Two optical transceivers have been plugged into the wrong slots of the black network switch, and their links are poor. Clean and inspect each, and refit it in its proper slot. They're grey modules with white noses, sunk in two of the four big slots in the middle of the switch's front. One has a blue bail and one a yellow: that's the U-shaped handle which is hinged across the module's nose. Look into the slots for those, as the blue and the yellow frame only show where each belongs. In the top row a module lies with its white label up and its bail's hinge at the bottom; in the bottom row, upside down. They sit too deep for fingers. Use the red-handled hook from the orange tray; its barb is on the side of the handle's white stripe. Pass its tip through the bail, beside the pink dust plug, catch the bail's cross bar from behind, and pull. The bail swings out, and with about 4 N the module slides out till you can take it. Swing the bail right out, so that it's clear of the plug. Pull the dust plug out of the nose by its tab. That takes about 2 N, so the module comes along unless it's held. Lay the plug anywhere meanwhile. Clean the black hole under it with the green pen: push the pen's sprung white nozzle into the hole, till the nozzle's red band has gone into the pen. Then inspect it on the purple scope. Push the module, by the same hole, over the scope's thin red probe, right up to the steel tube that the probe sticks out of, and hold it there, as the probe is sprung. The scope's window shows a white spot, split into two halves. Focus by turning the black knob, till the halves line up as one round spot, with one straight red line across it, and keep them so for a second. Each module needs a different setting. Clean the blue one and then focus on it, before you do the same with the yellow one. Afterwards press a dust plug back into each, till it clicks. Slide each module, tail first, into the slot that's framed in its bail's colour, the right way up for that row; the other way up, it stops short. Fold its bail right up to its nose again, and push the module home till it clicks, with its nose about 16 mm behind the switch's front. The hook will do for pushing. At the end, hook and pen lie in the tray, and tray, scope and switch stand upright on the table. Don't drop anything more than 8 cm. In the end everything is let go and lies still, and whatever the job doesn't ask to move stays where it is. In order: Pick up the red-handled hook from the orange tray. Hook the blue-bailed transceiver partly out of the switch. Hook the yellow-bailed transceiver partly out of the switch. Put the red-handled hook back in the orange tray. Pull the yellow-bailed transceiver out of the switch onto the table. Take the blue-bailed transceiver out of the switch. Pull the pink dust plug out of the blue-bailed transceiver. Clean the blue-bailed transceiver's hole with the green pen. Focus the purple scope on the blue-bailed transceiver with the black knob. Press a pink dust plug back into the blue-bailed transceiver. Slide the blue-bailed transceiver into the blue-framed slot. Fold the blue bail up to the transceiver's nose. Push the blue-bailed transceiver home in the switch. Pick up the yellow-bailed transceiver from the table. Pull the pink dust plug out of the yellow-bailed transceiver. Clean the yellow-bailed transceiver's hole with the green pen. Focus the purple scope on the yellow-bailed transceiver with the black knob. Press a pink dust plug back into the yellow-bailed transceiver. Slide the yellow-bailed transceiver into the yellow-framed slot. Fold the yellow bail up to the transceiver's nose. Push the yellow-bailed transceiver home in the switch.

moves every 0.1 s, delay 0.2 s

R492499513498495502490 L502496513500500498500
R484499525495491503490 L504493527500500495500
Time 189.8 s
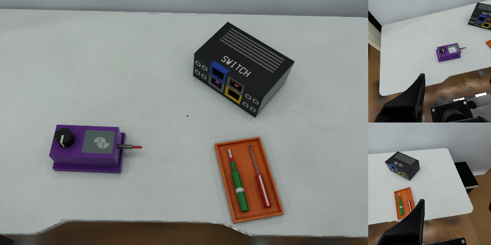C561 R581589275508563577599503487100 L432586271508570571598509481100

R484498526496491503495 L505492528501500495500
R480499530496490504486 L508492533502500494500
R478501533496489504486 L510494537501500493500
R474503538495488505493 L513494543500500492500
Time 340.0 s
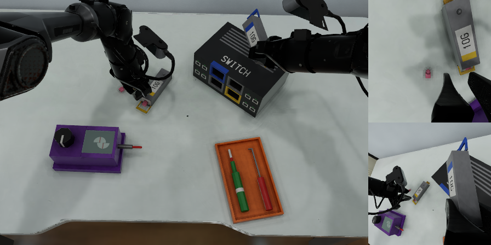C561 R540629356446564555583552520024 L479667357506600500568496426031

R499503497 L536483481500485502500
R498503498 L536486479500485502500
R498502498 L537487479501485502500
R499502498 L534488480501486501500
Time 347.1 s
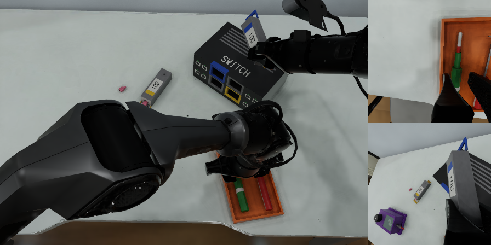C561 R539629356445564554582553521024 L532670309497600508598501518031

L506499503502502498500
L506499503
L505500503
L506500503502502499500
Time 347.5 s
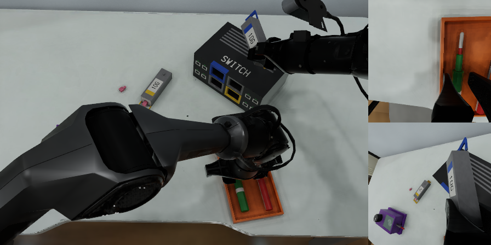C561 R539629356445564554582553521024 L532672309498600508598501518031

L506497504502501499500
L506495504502501498500
L506492504503501498500
L505492504502502499500
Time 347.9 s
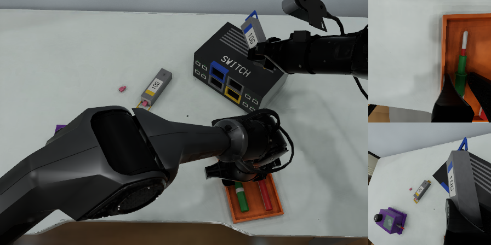C561 R539629356445564554582553521024 L533674309498600508598501518031

L505492503
L504492503
L504492503502501499500
L504492503
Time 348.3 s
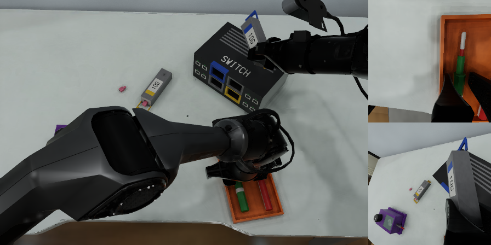C561 R539629356445564554582553521024 L533674309498600508598500518031

L504492503
L504492503
L504492503
L504492503502502499500
L504492503502502499500
L504492503502502499500
L504492503502502499469
L503492503502502499469
L503493502502501499482
L503493502502501499486
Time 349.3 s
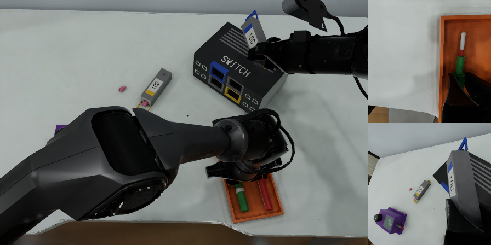C561 R539629356445564554582553521024 L533674310498600508598500518015

L504493502502501499486
L503493502502501499486
L502479503
L501466503
L497461516505506498490
L493461529507509497490
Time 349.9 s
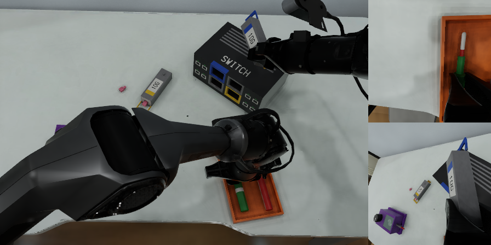C561 R539629356445564554582553521024 L533672310498600509598500518015

L489468536508511498490
L486474541510512498490
L485476543511514498490
L485476543511515497490
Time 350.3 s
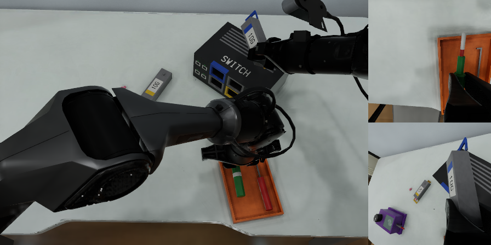C561 R539629356445564554582553521024 L529664318501599514600498510015

L491479532509512497490
L489478532509512498490
L487476533510513499490
L484475536511515499490
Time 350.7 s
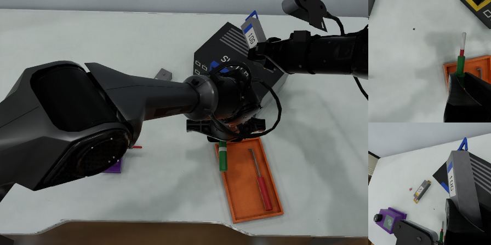C561 R539629356445564554582553521024 L524660330505597522600496495015

L480473539513516499490
L479472539513517500490
L481473535512516500490
L480472534512517501490
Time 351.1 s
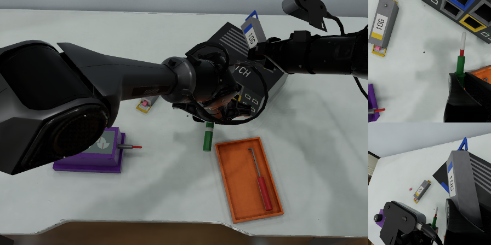C561 R539629356445564554582553521024 L517655339508595530598497481015

L478472533513517501490
L481474529512516501490
R490504490499496502490 L479472528513516502490
R479507479497492503490 L477470527513518503490
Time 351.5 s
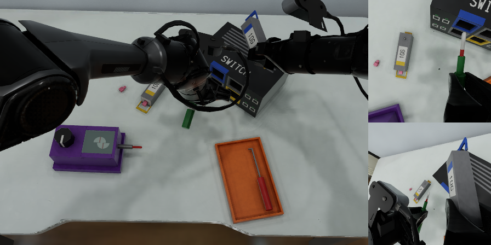C561 R539629356445564554582553521024 L509650349512592538594501465015

R478507478497492503490 L481473522512515502490
R475509472495490503490 L482474521511515502490
R472510467494489504490 L482475518511514502490
R470510464494488504490 L481474518511516503490
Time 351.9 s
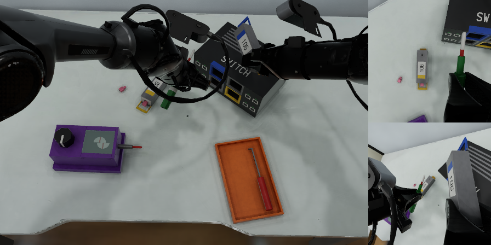C561 R534631351440563549579557524024 L502645356516588544587508452015

R470510460493488504490 L480474517512516503490
R471509459493488505490 L480473515512516504490
R472508459492488505490 L481473513512516504490
R474508457492487505490 L481474512512516504490
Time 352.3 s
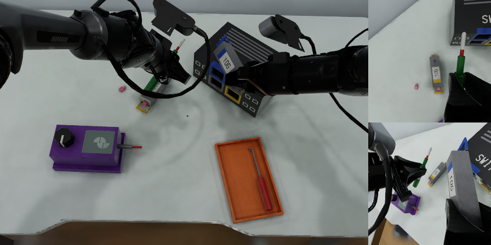C561 R525633341431563537573562530024 L494641360520585549578517440015

R475507455492487505490 L481474510512516504490
R476506455492488504490 L481474509512515504490
R478505454491488504490 L482474507512515505490
R479504453491488504490 L482475505512516505490
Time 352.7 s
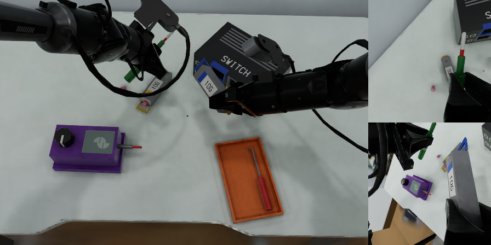C561 R517635328424561522565569533024 L486636363524581553567526431015

R481504453491488505490 L483475504511516505490
R482503452491488505490 L480474502512518506490
R484503451490487505490 L477472500513520507490
R489502464493491503490 L485477499510515504490
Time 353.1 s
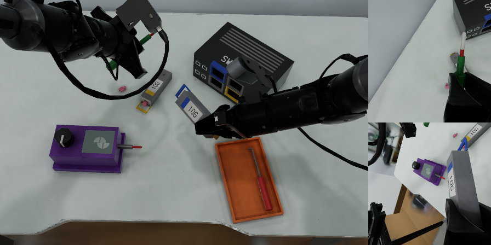C561 R511636315419558508557575534024 L479632364527577557553538424015

R494501477496494501490 L485477496510515504490
R497501488498497500490 L483477493511516505490
R499501493 L481475488514520507490
R499501494 L479474486515522508490
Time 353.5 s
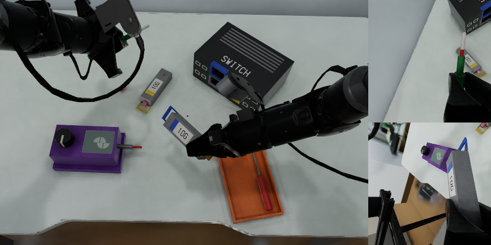C561 R508636308417556499553578534024 L472627362534573559534549420015

R499501494 L482476483516522508490
R499500494 L485478481515522508490
R499500494 L492483480515523508490
R499501494 L497487479514523507490
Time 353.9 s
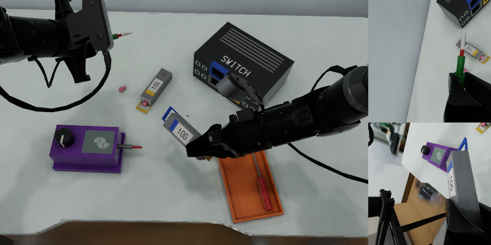C561 R508636308417556499553578534024 L465622357540569561514561422015

R499501494 L505494480514524506490
R499500494 L511499481513524505490
R499501494 L522508485513525503490
R499501494 L530517487512525502490
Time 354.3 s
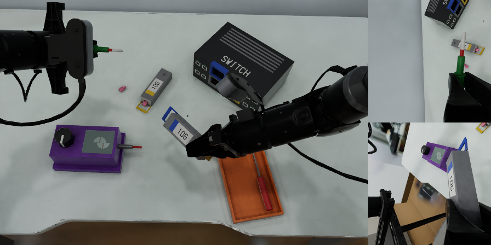C561 R508636308417556499553578534024 L464622351550564558491571430015

R499500494 L524514491508517501490
R499500494 L525516492509515500490
R499500494 L529519492510516499490
R499501494 L527517493509514499490
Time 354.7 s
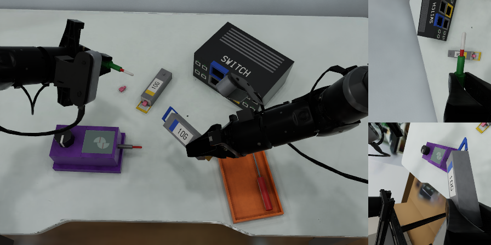C561 R508636308417556499553578534024 L471628348560561552475576440015

R499501494 L527515492509513499490
R499500495 L525511492509511498490
R499500495 L524510492509510498490
R499500495 L520505494508508498490
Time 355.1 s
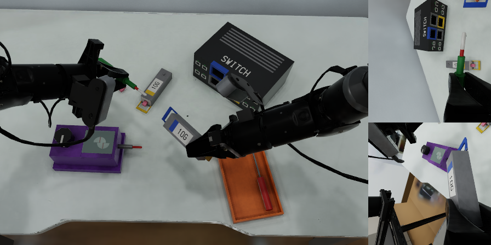C561 R508636308417556499553578534024 L478636344568557546466580451015

R499500495 L517500493506505499490
R499500495 L515495492504502498490
R499500496 L514494491502501498490
R499500498 L512494491
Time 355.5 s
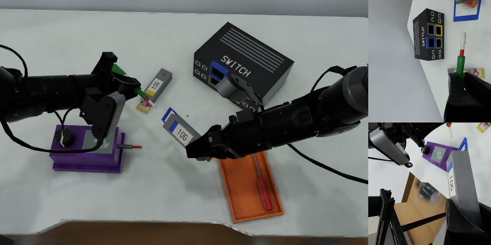C561 R508636307417556498553578534024 L483639342571555545463583458015

L511493492
L510492493
L511491493503501498490
L510490495503501498490
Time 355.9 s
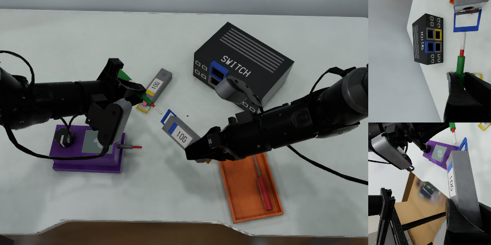C561 R508636307417556498552578534024 L485640339571555544463582457015

L508489497503501498490
L506489499503501498490
L505489500503501498490
L505490500503501498490
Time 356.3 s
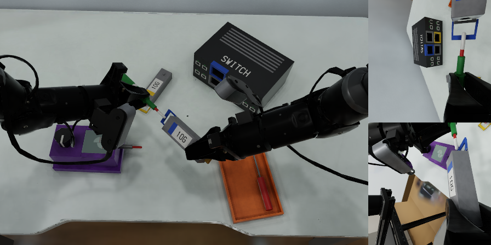C561 R508636307417556498552578534024 L486640337571555544463582457015

L505490500
L505490500
L505490500
L505490500
L504492500
